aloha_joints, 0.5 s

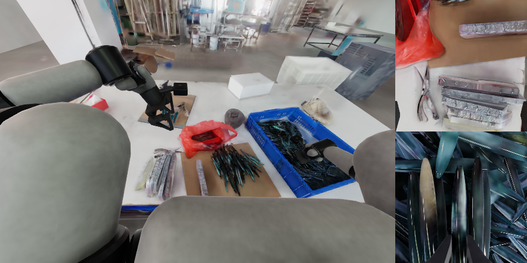R joints -15 55 -20 -71 20 37 -18, 484 -538 48, 37 -22 -90, 26 -91 33, 11. L joints -28 77 -13 -145 24 51 -70, 429 149 356, 4 -42 -91, -100 -10 0, 89. Torso joints 689. Base. Camera 65 62 676, 69 -2 -72, 1 -100 4
[-0.497, 1.351, -0.230, -2.530, 0.412, 0.883, -1.222, 0.99, -0.266, 0.959, -0.356, -1.233, 0.352, 0.644, -0.314, 0.12, 0.689, 0.000, 0.000, 0.000]

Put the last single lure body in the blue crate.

[-0.497, 1.351, -0.230, -2.530, 0.412, 0.883, -1.222, 1.00, -0.271, 0.959, -0.355, -1.233, 0.352, 0.643, -0.323, 0.07, 0.689, 0.000, 0.000, -0.001]
